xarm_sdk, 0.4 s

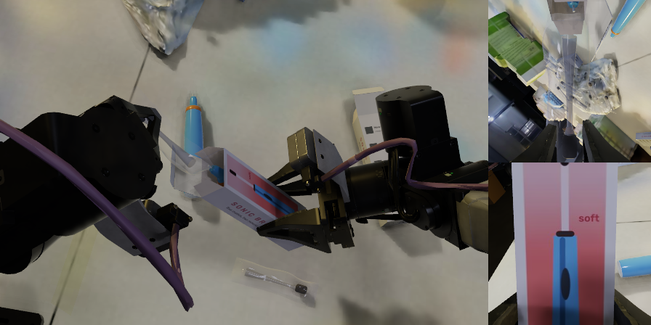R 184 -31 128, -25 91 -34, 95 16 -27, 49. L 201 105 271, 73 -24 -64, -30 72 -62, 17. Camera 8 11 724, 36 -1 -93, 15 -99 7
right.set_servo_cartesian([184.0, -30.6, 128.1, -141.1, -64.4, 63.6])
right.set_gripper_position(464)
left.set_servo_cartesian([201.0, 104.7, 270.5, -135.6, 27.1, -133.3])
left.set_gripper_position(165)

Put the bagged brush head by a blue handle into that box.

right.set_servo_cartesian([184.0, -30.8, 127.9, -141.1, -64.4, 63.6])
right.set_gripper_position(447)
left.set_servo_cartesian([197.6, 96.3, 264.1, -135.3, 27.0, -132.6])
left.set_gripper_position(20)
